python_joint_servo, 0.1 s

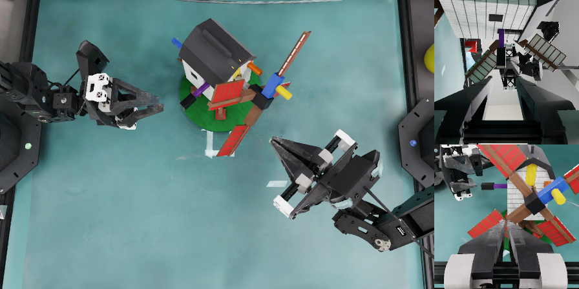R joints 35 6 44 -90 74 138, -30 -95 182, 68 72 -17, 73 -69 -1, 0. L joints 20 18 71 20 -97 -95, 51 113 141, 0 -99 12, 8 12 99, 26. Camera -165 -11 786, 22 2 -98, 1 -100 -2
right.servo_j([0.610, 0.099, 0.761, -1.579, 1.290, 2.403])
right.gripper.move(0.000)
left.servo_j([0.354, 0.314, 1.235, 0.358, -1.696, -1.663])
left.gripper.move(0.026)

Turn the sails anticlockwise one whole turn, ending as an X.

right.servo_j([0.611, 0.100, 0.764, -1.580, 1.286, 2.397])
left.servo_j([0.357, 0.314, 1.243, 0.355, -1.695, -1.665])
